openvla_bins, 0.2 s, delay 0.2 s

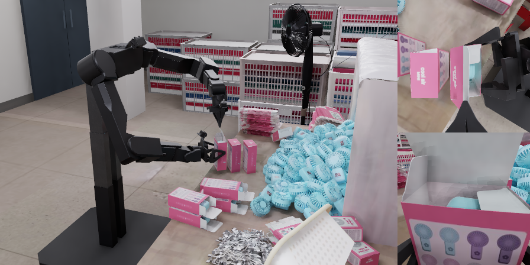R 99 82 1983, 93 -11 35, 37 32 -87, 78. L 98 -35 1974, 6 100 0, -98 6 -20, 0. Camera 866, 0 -94 -34

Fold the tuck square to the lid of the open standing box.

128 128 128 128 128 128 193 125 133 130 128 128 128 0
